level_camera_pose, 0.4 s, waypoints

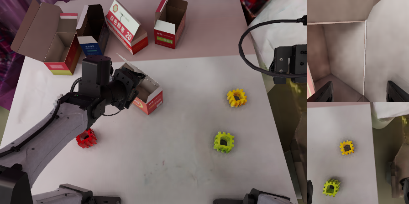R 275 422 267, 1 89 46, 100 0 -3, 98. L -84 609 348, 51 65 56, 42 -76 50, 57. Camera 722, -5 90 43, 100 6 0
R569605317501589546600500497098 L479652337551565556542424550057

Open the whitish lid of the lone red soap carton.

L480653339538581544553442562082
